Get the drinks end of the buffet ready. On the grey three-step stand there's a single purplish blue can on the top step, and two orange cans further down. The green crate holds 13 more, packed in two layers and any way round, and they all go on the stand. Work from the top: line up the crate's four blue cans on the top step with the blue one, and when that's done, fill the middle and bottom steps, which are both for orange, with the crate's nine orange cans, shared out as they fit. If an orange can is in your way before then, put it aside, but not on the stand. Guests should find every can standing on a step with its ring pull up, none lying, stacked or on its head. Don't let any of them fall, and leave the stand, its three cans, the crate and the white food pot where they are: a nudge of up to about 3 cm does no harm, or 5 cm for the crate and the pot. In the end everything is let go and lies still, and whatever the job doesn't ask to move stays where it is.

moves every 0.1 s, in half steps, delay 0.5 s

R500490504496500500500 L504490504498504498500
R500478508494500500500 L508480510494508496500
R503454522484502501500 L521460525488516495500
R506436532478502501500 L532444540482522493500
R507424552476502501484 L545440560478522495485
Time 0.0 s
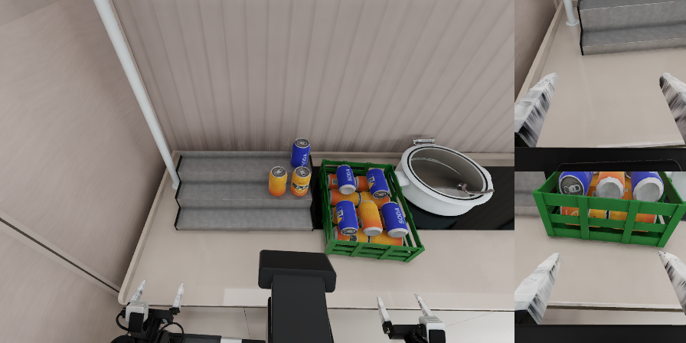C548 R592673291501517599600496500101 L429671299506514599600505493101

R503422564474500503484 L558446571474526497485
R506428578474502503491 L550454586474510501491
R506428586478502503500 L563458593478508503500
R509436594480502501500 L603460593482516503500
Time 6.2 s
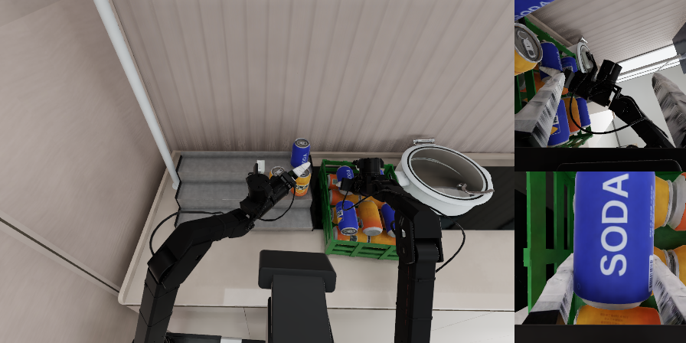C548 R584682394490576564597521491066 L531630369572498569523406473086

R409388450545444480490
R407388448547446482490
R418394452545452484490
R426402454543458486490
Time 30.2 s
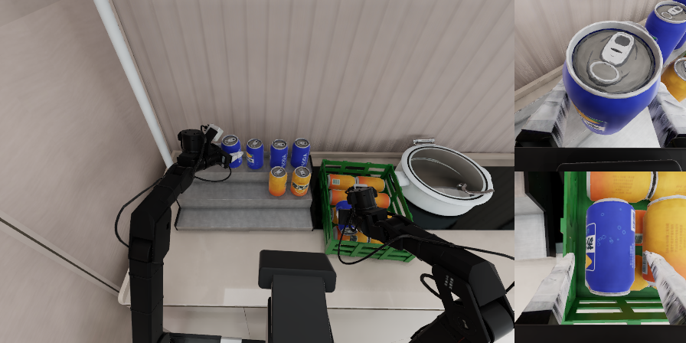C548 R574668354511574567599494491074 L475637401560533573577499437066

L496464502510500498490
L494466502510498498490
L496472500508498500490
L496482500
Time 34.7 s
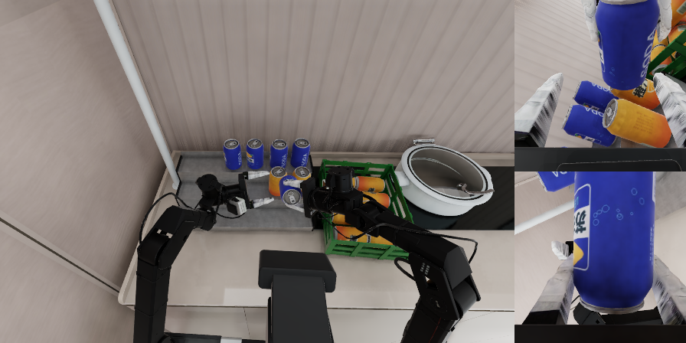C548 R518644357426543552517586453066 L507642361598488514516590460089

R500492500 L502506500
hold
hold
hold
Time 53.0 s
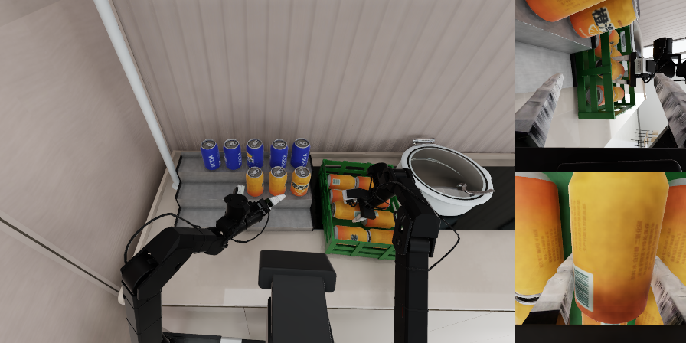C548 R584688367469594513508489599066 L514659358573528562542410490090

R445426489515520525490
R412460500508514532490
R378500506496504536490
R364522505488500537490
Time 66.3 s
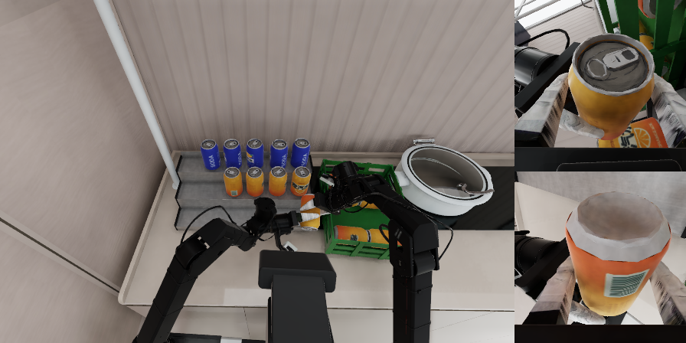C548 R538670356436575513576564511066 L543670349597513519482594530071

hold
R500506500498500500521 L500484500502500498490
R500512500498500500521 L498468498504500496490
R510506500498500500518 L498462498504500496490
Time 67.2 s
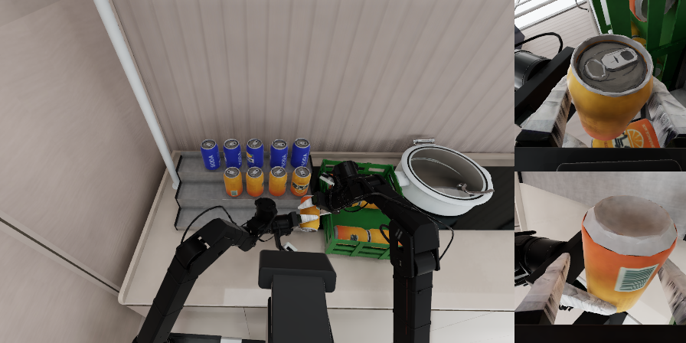C548 R537669356434574514575565512083 L543672348597515519480594528066

R569542519449578486495 L371440528449456486490
R575552512443584487500 L361430527449452482490
R578554500441588487500 L357432521451450476490
R578556490441588485500 L357434519451446472490
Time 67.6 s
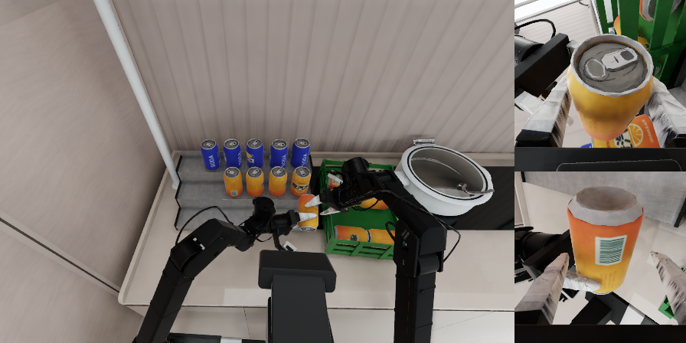C548 R544663355435574515576565505084 L540669348596517522479596517066

R577558478441586485500 L359436519452444466490
R577560468441586483500 L359436521454444464490
R568566461445576481500 L363434531458444458490
R558570453447566481500 L364432539460440452490
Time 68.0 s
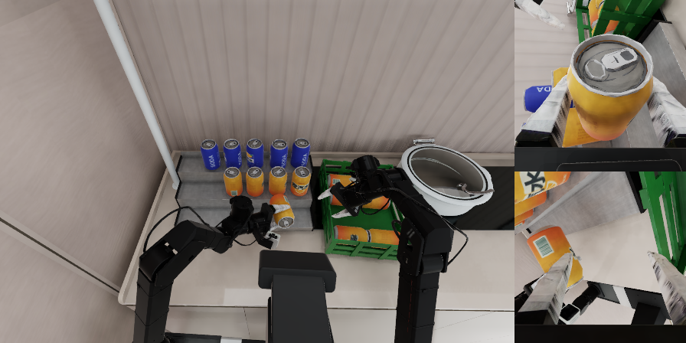C548 R556667359449583521564553444079 L518668352587527540486593467066

R538564460459540486500 L368428550465442448490
R525558471469516489500 L373428558469444447490
R513538483482504493500 L378432576475448447490
R510524490490502494500 L382436590481450449490
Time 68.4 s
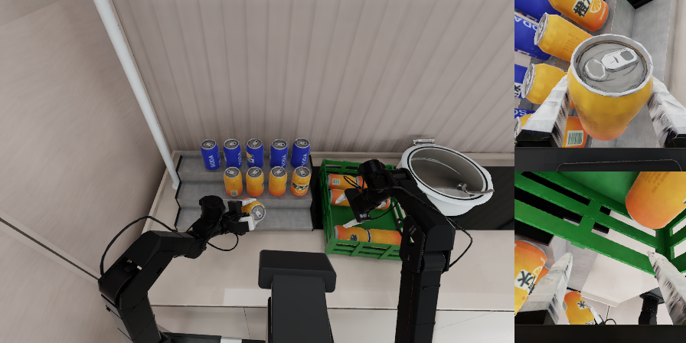C548 R570675355467593514516520403079 L493664355574533558523569431066

R508514492494502496500 L403466599490462460490
R508512492494500496500 L421498600495474470490
R508510494496500496500 L452524576497486484490
R508512494494500496500 L473534553500492494490
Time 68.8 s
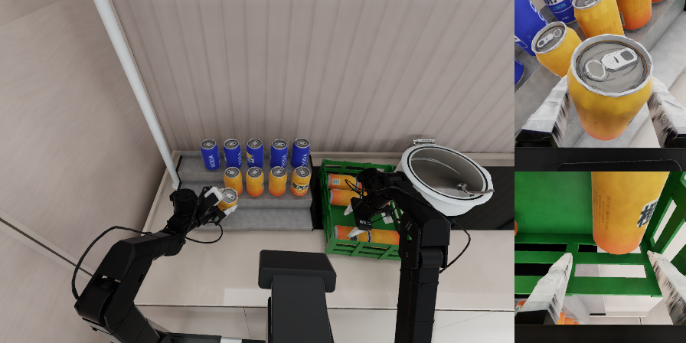C548 R575683350475597502492500400079 L473658363561533572564533430066

R506510496 L489518529
R504506498 L497494514
R502504500 L498478506508500500490
L498472504510500500490
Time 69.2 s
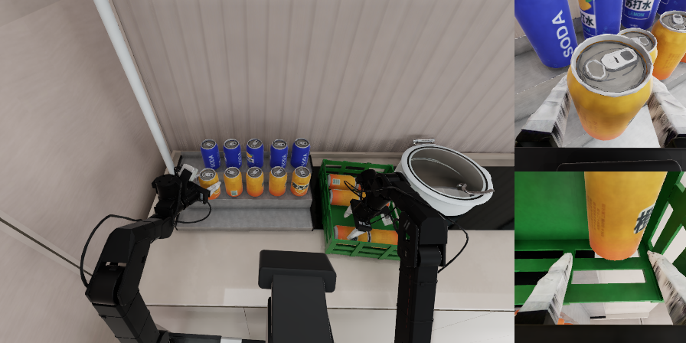C548 R576686349476597499491496400079 L455653381549526583586501449066

L498472504510500500490
L498472504508500500490
L500478502506500500490
L500484500
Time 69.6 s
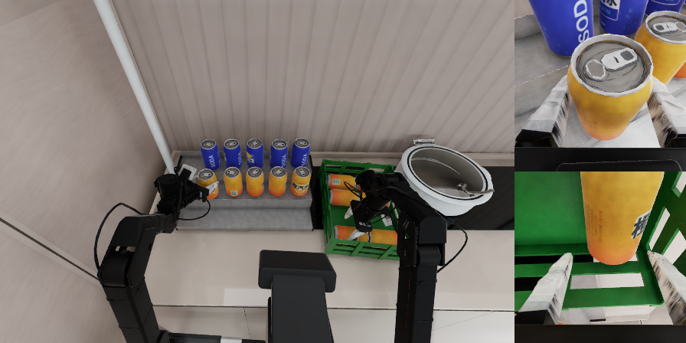C548 R577686349477597497491495401079 L452659385547528583587498451066

L500492500
hold
hold
hold
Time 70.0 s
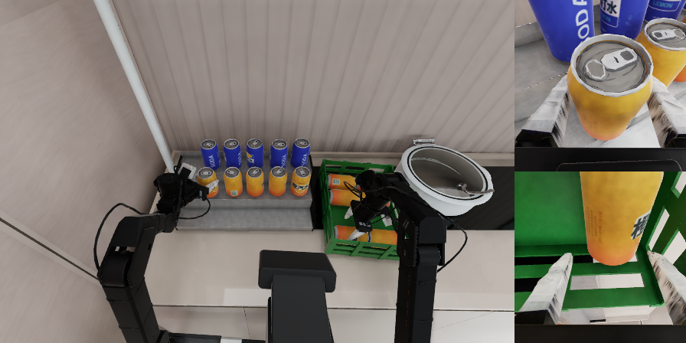C548 R577687349477597497491494401079 L452657386547526584587499451066

R500516498494498498500 L502514510502506500490
R500534494488498499500 L505530522504512498490
R498554490482498497500 L499546528500508500490
R495564486480498497500 L493558528
R495552488484498497500 L495544518
R494538490488498499500 L498524508
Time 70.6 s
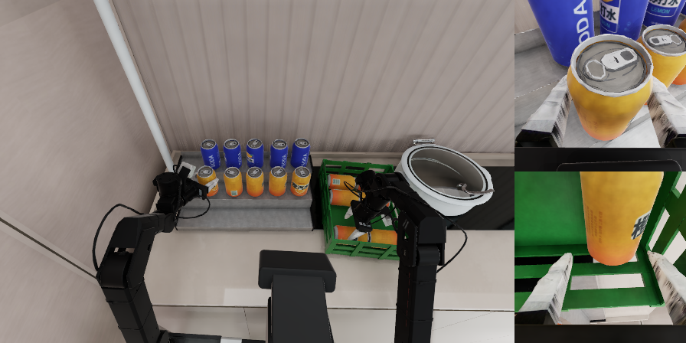C548 R577687349477597496491494401079 L453656386549524584587500450066

R494518496496498500460 L498514504498500500517
R496506500500500500460 L498512502500500500517
R496500500500500500460 L489510487500500500515
R496500500500500500460 L479524471492498500500
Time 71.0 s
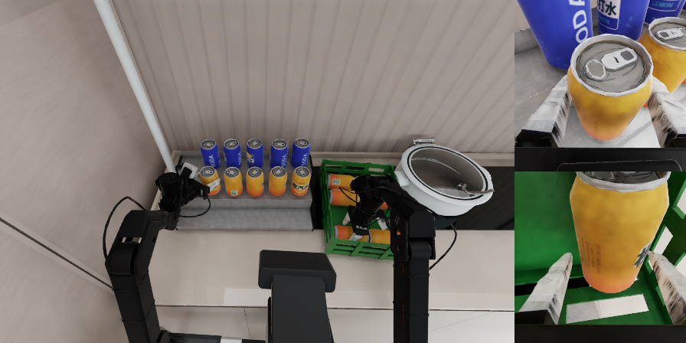C548 R577695347479597487491485402079 L453660389553522582584500446066

R494472502506500502460 L461516446490498500500
R490444502510500502490 L450502428490498500500
R488410505516498501490 L448474426492496500500
R486388507524496501490 L453450434494494500500
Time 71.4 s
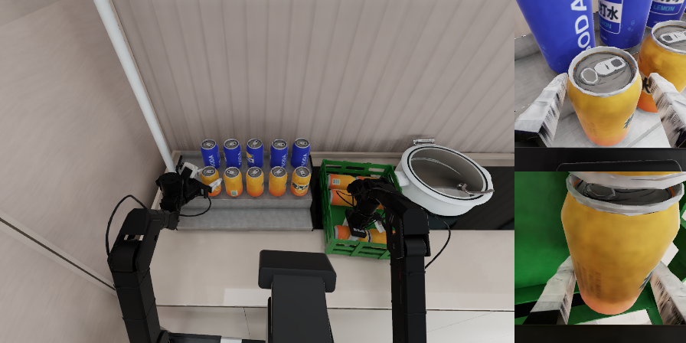C548 R577700346480596481492479403065 L454660391553520582584502446080

R505400522541484488490 L466450454
R526418533553472473490 L474460467
R530434549560462463490 L485486483
R529442555562458457490 L492508492494498500500
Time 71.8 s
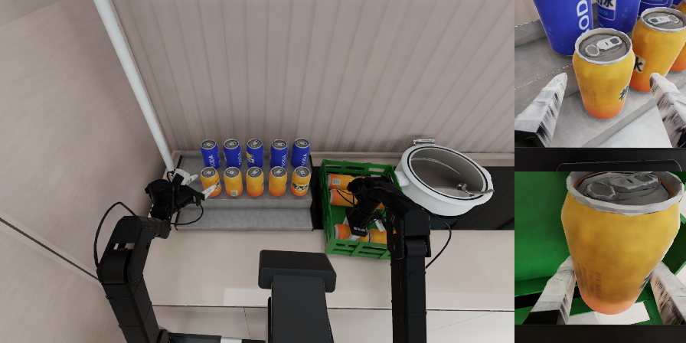C548 R576695346480596483492481402066 L448659381554521581583501445082

R513446555562456453490 L496522496492500500500
R503446552560458449490 L496526498490500498500
R480444549555460447490 L496528500490498498500
R468442546553462447490 L496528500490498498500
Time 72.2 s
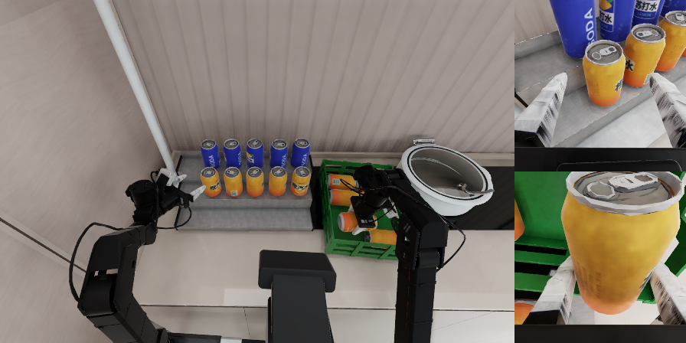C548 R580679351494599508505508400066 L443648373553520583584502446082

R442440537552462449490 L498522498492500500500
R425438530550466450490 L498516500
R395444517544466454490 L500508500
R376452508540468458490
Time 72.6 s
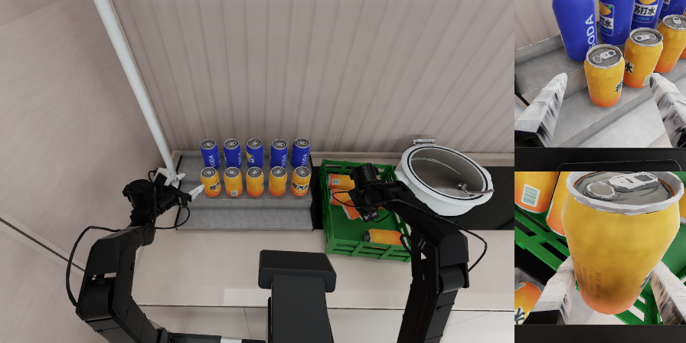C548 R583670363520586547543536417066 L442646373553519583584503446082

R360466497532470464490
R351478489527472471490
R349490483521474477490
R351496479519476483490
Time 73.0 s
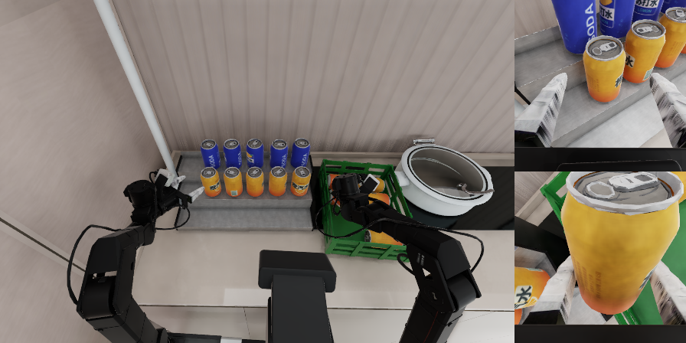C548 R575662370531559574573535441066 L442649373553522582584501446082

R351506475515474485490
R348512471513474489490
R353528473512476491490
R353542475512476493490
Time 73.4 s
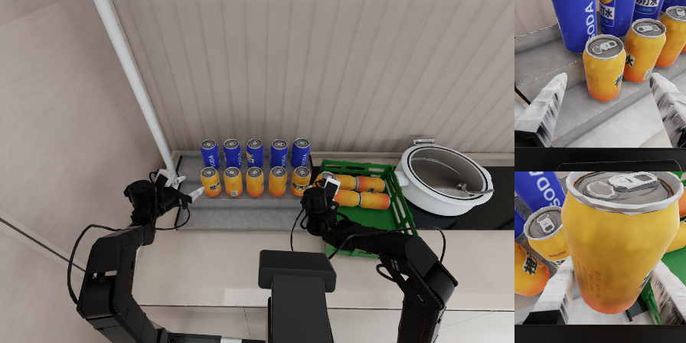C548 R550656370528534590592519465066 L442649373553522582584500446082

R375564490508480496490
R394574503506482498490
R437558519506490500490
R471538525506496504490
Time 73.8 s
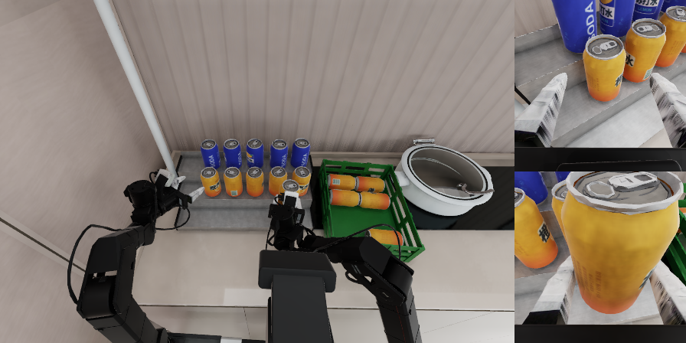C548 R518661365513522597599505485066 L442649373553522582584500446082

R493502518504500508490
R501478512504502508490
R498468506506500508490
R496468502506500508490
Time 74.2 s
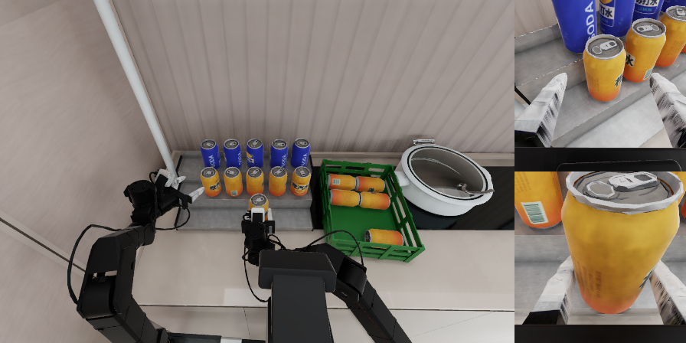C548 R495677363501519598600497499066 L442649373553522582584500446082

R498470502504500508490
R498474502504500508490
R498476502504500506490
R498486500
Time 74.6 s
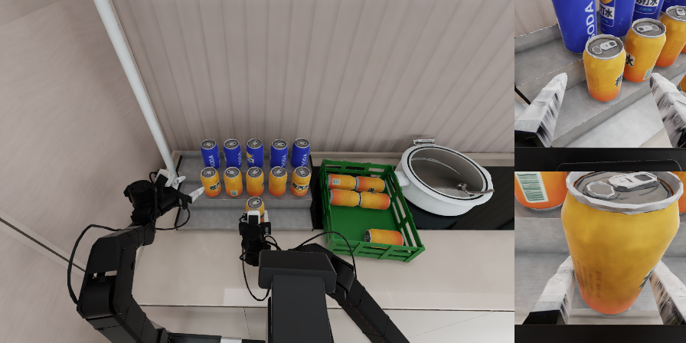C548 R494684366501520598600496500066 L442649373553523582584500446082

R498494500
hold
hold
hold
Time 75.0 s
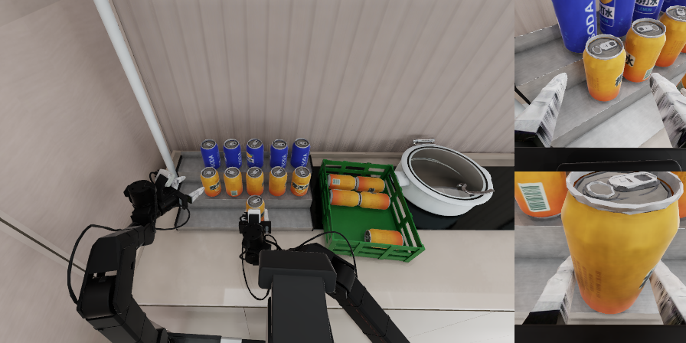C548 R494681366501518598600498499066 L442649373553523582584500446082

R500510504
R500520510502498498490
R501536518504498496490
R503550524502500494490
R507548522
R505534516
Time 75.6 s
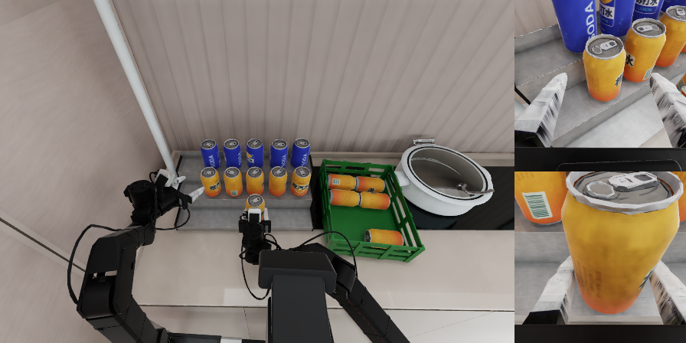C548 R493680367501517599600500499066 L442649373553523582584500446082

R504512510
R502502506
R502506504502500500517
R502512502500500500517
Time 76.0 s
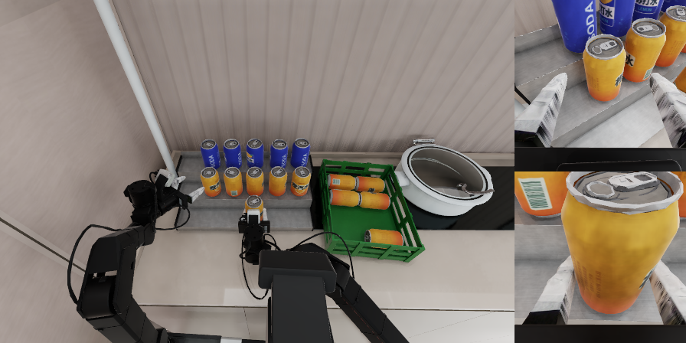C548 R493685369499515599600498501066 L442649373553523582584500446082

R503514482498500498515
R504524462496500494500
R505514434496498490500
R506504416493498486500
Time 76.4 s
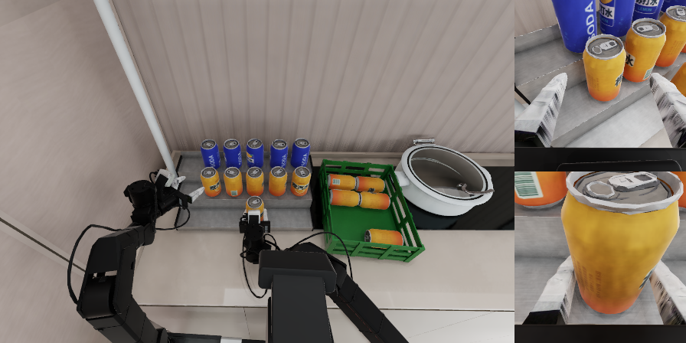C548 R493688370500515599600498501066 L442649373553523582584500446082

R529466429488494467500
R549434448486488451500
R585420474483490439500
R601430487481490429500
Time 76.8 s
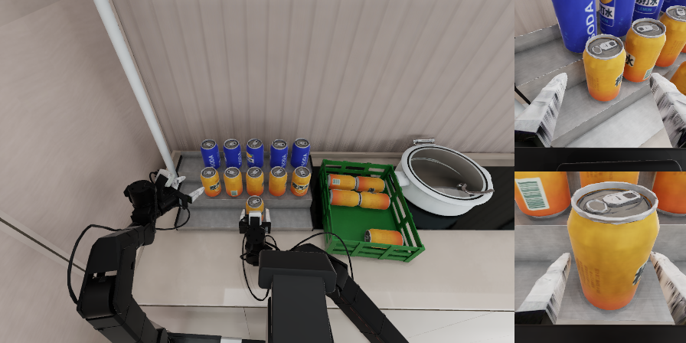C548 R493685367499512599600501500081 L442649373553523582584500446082

R618460502474492419500
R627478512470492417500
R635498515464494420500
R637504517462496422500
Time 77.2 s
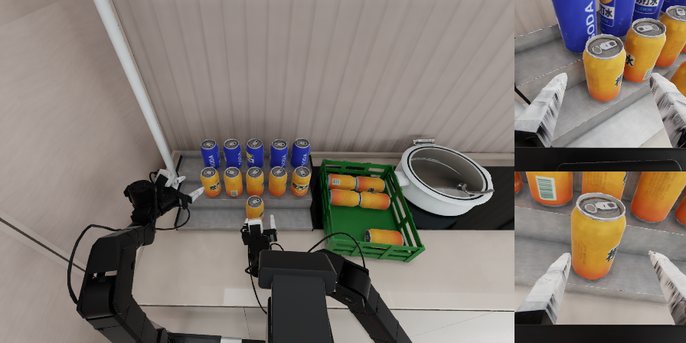C548 R497676355497517599599484505081 L442649373553523582584500446082

R639514517456496426500
R641520515453498430500
R645526511447498435500
R646532505441500441500
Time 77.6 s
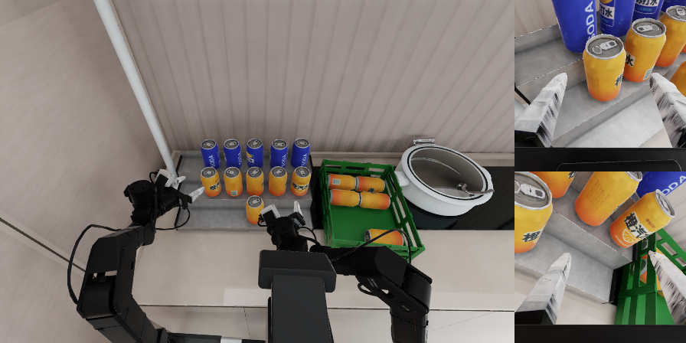C548 R517661354502530595579441517081 L442649373553523582584500446082

R648534499437502447500
R648538493436502451500
R646546487430504459500
R643552479428506467500
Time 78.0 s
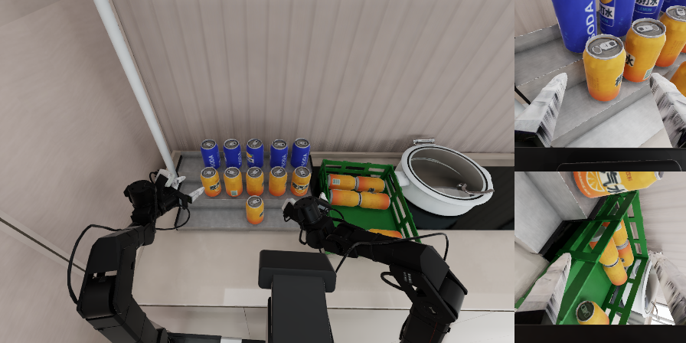C548 R546661358520552583536417543081 L442649373553523582584500446082

R639556473427508476500
R636558465425512482500
R624566462428514492500
R612572460432514497500
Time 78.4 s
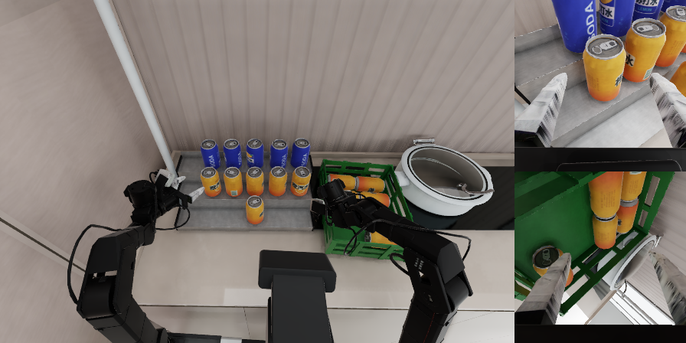C548 R574664357540570559509433574081 L442649373553523582584500446082

R578566466450510500500
R549558474464508502500
R519538479478504501500
R507520484486502501500
